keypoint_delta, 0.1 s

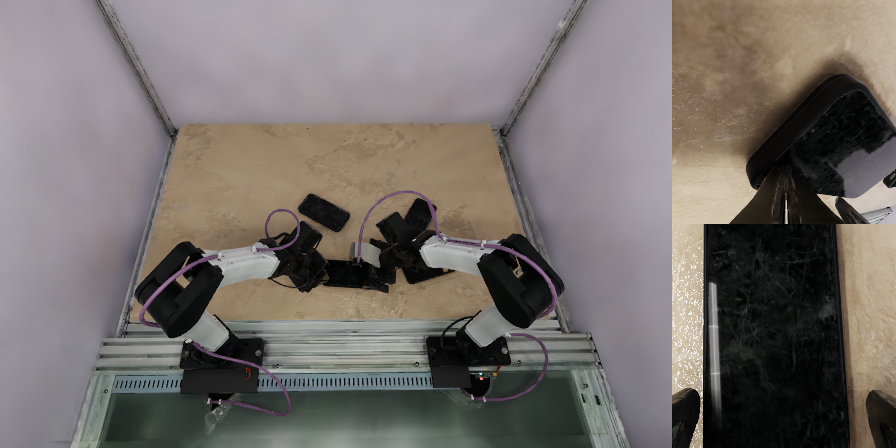R 91 945 384, -52 85 5, 11 1 99, 85. L -23 946 365, 50 86 8, 65 -44 62, 0. Camera 970, 1 87 49, 100 -1 0

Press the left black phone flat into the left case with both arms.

R503481497505502490502505499 L504509503503497507504498508
